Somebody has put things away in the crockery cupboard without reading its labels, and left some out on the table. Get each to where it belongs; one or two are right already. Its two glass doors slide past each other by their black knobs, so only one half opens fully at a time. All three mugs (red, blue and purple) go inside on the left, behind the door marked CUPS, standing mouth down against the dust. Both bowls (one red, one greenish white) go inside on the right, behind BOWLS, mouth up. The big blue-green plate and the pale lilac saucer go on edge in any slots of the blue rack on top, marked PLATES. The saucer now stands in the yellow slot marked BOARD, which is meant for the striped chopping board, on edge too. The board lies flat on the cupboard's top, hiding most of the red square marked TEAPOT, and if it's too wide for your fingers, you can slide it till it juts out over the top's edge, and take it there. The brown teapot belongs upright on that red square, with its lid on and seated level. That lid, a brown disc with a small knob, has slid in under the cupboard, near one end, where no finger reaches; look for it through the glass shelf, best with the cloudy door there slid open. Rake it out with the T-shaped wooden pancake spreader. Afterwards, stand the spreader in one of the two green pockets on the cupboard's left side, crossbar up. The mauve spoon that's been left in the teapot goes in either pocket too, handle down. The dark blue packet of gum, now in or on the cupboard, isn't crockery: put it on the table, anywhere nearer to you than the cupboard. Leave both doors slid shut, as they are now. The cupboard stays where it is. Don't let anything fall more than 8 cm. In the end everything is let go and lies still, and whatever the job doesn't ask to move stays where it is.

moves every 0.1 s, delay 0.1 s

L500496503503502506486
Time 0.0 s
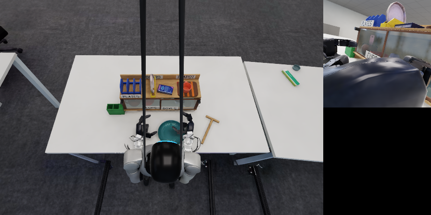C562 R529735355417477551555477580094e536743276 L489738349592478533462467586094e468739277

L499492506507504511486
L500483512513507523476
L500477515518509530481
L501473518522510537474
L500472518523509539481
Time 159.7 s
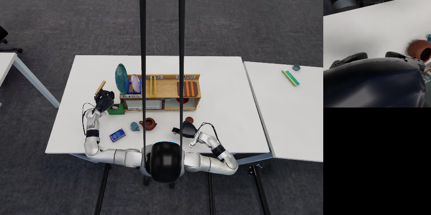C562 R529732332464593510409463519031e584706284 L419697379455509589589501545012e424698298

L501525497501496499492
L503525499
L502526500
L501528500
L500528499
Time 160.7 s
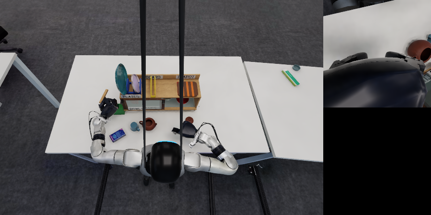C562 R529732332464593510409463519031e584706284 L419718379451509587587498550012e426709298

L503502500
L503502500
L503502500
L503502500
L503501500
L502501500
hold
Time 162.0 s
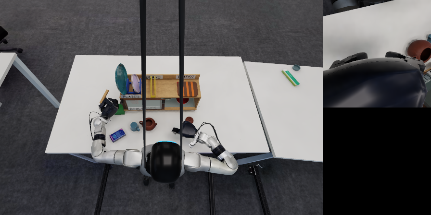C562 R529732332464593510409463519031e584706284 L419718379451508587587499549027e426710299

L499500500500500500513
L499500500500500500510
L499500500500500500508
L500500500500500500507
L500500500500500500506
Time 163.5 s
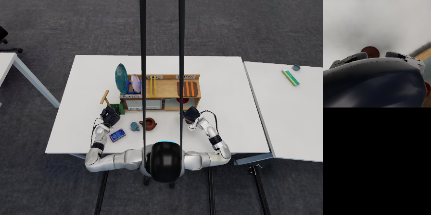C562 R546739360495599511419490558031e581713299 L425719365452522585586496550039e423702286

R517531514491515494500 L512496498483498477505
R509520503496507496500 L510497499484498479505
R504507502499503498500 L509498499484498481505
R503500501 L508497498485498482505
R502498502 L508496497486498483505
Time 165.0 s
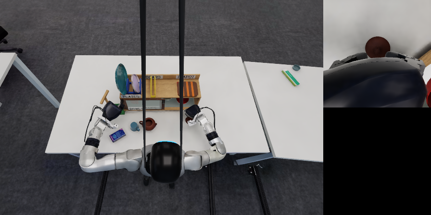C562 R552748365503600500430502571031e578717304 L436714360483582555578477559039e423687284

L501497497498500496505
L501497496498500496505
L500497496498500496505
L501497496498500496505
L500498498499500497505
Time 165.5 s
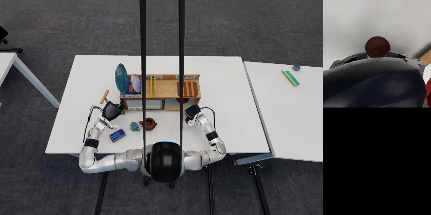C562 R552748365503600500430502571031e578717304 L438713358488584552578476558039e423688283

L498499499500499498505
L498499500500499499505
L498499500500499499505
L498499500500499499505
L498499500500499499505
L499500500500499499505
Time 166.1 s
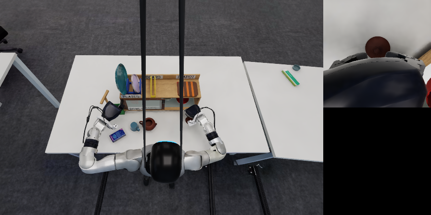C562 R552748365503600500430502571031e578717304 L438712358489585552578475558039e423688283

L499500500500500500505
L499500500500500500505
L499500500500500500505
L501500500500500500505
L501500500500500500505
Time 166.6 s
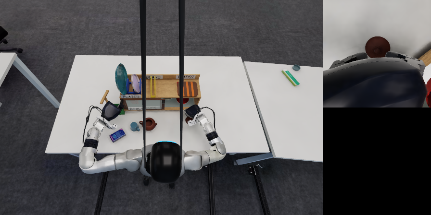C562 R552748365503600500430502571031e578717304 L437712358489585552577474558039e423688283

R500508500 L501500500500500500505
R501516500 L500500500500500500505
R501521500 L500500500500500500505
R499522498 L500500500500500500505
R499519498 L500500500500500500505
R499517497 L500500500500500500505
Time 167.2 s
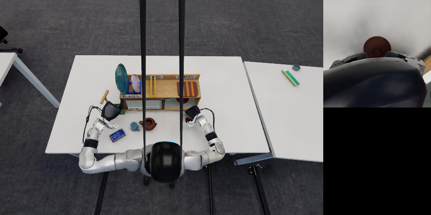C562 R552753366503600501430501572031e577718304 L437712358489585552577474558039e423688283

R499515497 L500500500500500500505
R498514497 L500500500500500500505
R498510498499500500466 L500500500500500500505
R498508497498500500466 L500500500500500500505
R499507496498500500479 L500500500500500500505
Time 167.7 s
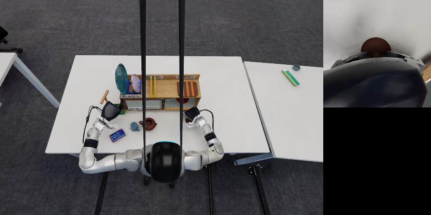C562 R553756366503600502431500572018e576720304 L437712358489585552577474558039e423688283

R498507495497499500492 L500500500500500500505
R498507495497499500492 L500500500500500500505
R498507495497499500492 L500500500500500500505
R498507496 L500500500500500500505
R499506496 L500500500500500500505
R499506496 L500500500500500500505
R499506495 L500500500500500500505
R499506496 L500500500500500500505
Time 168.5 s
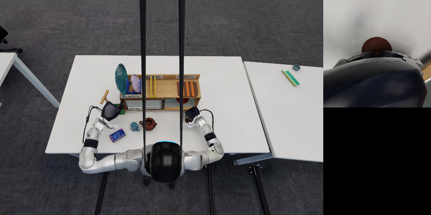C562 R552756367503600503430500572011e576720304 L437712358489585552577474558039e423688283

R499506496 L500500500500500500505
R499506495 L500500500500500500505
R499506495 L500500500500500500505
R499496496 L500500500500500500505
R500486495 L500500500500500500505
R500474496 L500500500500500500505
R501462501 L500500500500500500505
R486459501502497503492 L500500500500500500505
R471462498502494503492 L500500500500500500505
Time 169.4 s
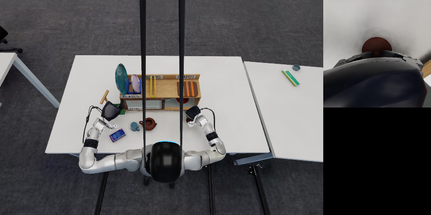C562 R553750364505600497430506571011e577717304 L437712358489585552577474558039e423688283

R451469492501489504492 L500500500500500500505
R439473488501486504492 L500500500500500500505
R433477484502482504492 L500500500500500500505
R433479481502480504492 L500500500500500500505
R434481482503478503492 L500500500500500500505
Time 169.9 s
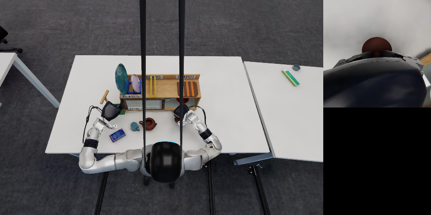C562 R529738360500600498416501555011e572718311 L437712358489585552577474558039e423688283

R435482483504477502492 L500500500500500500505
R436486488503478501492 L500500500500500500505
R438489491502479500492 L500500500500500500505
R441497497501481498492 L500500500500500500505
R443502500501483496492 L500500500500500500505
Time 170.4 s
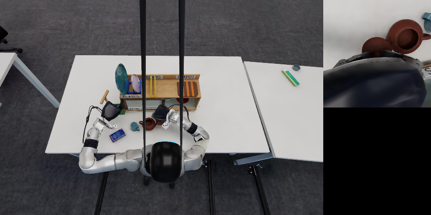C562 R499731354497600501403497522011e558719324 L437712358489585552577474558039e423688283

R458508502501488496492 L500500500500500500505
R473512503501492497492 L500500500500500500505
R489509503501496499492 L500500500500500500505
R493501502 L500500500500500500505
R496496501 L500500500500500500505
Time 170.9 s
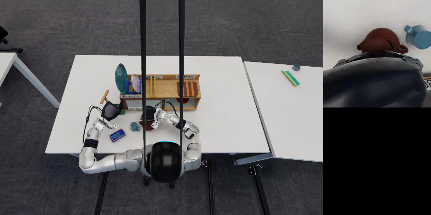C562 R485736355503600500400503507011e546717330 L437712358489585552577474558039e423688283

R497495502 L500500500500500500505
R497495501 L500500500500500500505
R497495501 L500500500500500500505
R498496501 L500500500500500500505
R498497500 L500500500500500500505
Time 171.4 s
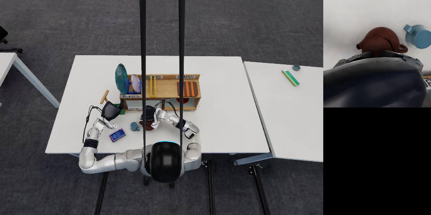C562 R485735355502600501400502507011e545716330 L437712358489585552577474558039e423688283

R499497500 L500500500500500500505
L500500500500500500505
L500500500500500500505
L500500500500500500505
L500500500500500500505
L500500500500500500505
L500500500500500500505
L500500500500500500505
R496508501502500498492 L500500500500500500505
R493516502503499497492 L500500500500500500505
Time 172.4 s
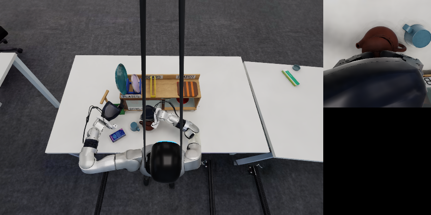C562 R485735355501600502400501506011e545716330 L437712358489585552577474558039e423688283

R495522502502499497492 L500500500500500500505
R501524501 L500500500500500500505
R502517500 L500500500500500500505
R501509499 L500500500500500500505
R501505500 L500500500500500500505
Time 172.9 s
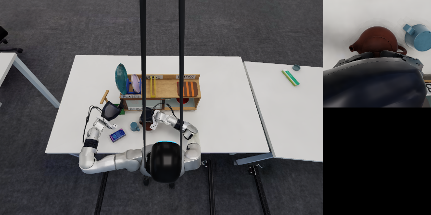C562 R483741356503600504400503506011e544718330 L437712358489585552577474558039e423688283

R501504499 L500500500500500500505
R501504499 L500500500500500500505
R501504499 L500500500500500500505
R501503500 L500500500500500500505
R501502500 L500500500500500500505
L500500500500500500505
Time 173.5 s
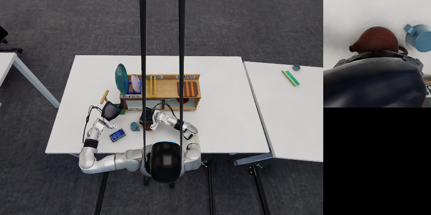C562 R483742356504600504400504505011e544718330 L437712358489585552577474558039e423688283

L500500500500500500505
R501501501 L500500500500500500505
R501502502 L500500500500500500505
R501502502 L500500500500500500505
R501502501 L500500500500500500505
R501502501 L500500500500500500505
R502502501 L500500500500500500505
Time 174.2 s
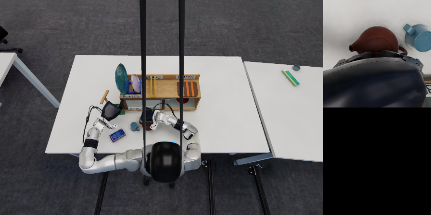C562 R483742356503600504400502505011e544718330 L437712358489585552577474558039e423688283

R502502501 L500500500500500500505
R501501500 L500500500500500500505
R501501500 L500500500500500500505
R502501501 L500500500500500500505
R501501501500500499527 L500500500500500500505
R501501500500500499527 L500500500500500500505
R501501500500500500518 L500500500500500500505
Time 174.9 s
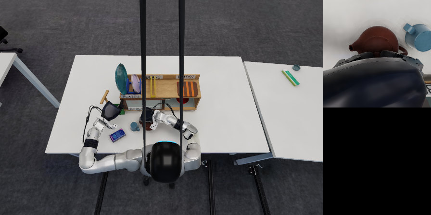C562 R483742356503600505400503505015e544718330 L437712358489585552577474558039e423688283

R500502499500500500513 L500500500500500500505
R500502498500500500510 L500500500500500500505
R500502498500500500508 L500500500500500500505
R500502498499500500507 L500500500500500500505
R500502498499500500507 L500500500500500500505
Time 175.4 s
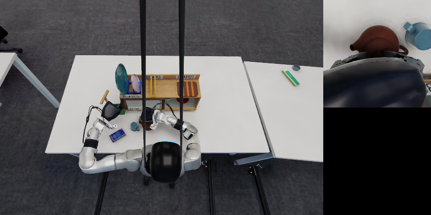C562 R483741356503600505400503505024e544718330 L437712358489585552577474558039e423688283

R500502498499500500506 L500500500500500500505
R499493496499500500506 L500500500500500500505
R498483494499499500506 L500500500500500500505
R499472496500500500496 L500500500500500500505
R498463498 L500500500500500500505
R510455510502505501491 L500500500500500500505
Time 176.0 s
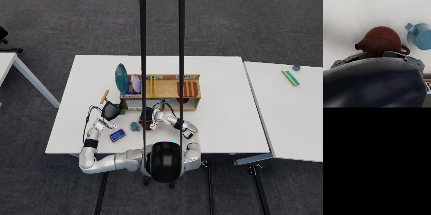C562 R484737356508600505400507506026e544715331 L437712358489585552577474558039e423688283

R521450521503509499491 L500500500500500500505
R532448530504514499487 L500500500500500500505
R535449532503517500489 L500500500500500500505
R540452535502521502484 L500500500500500500505
R541454536501524504488 L500500500500500500505
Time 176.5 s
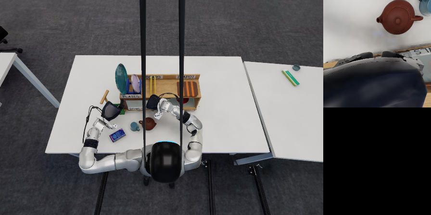C562 R497717366515599508404512526010e548704334 L437712358489585552577474558039e423688283

R543464539500528506495 L500500500500500500505
R542472541499530507500 L500500500500500500505
R546478545500534508500 L500500500500500500505
R551480548502537509500 L500500500500500500505
R557482549507540511500 L500500500500500500505
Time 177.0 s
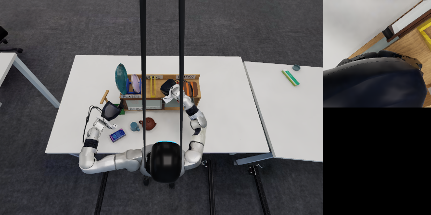C562 R517706383511599500425509565000e551695334 L437712358489585552577474558039e423688283

R559483548510541511500 L500500500500500500505
R555488541513535509500 L500500500500500500505
R550494534513530506500 L500500500500500500505
R533503522511519502500 L500500500500500500505
R522508514509513501500 L500500500500500500505
